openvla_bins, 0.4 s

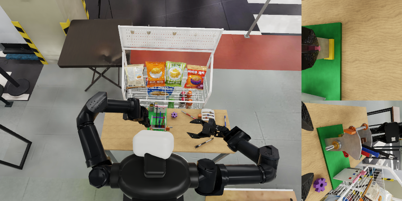R 262 192 1281, -83 -5 56, 36 -81 46, 80. L -13 184 1340, 27 48 84, 5 -87 48, 11. Camera 1347, 1 -50 -86

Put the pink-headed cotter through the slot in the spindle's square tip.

122 120 142 124 145 108 219 127 129 128 128 128 128 70
